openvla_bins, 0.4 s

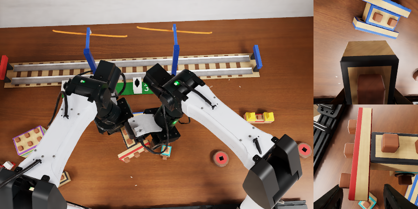R -22 105 736, -42 66 62, -45 -75 48, 44. L -96 63 782, 29 40 87, 87 -49 -7, 31. Camera 899, 0 -37 -93

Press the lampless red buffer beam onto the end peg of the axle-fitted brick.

149 106 119 136 122 150 121 128 122 125 141 141 180 0
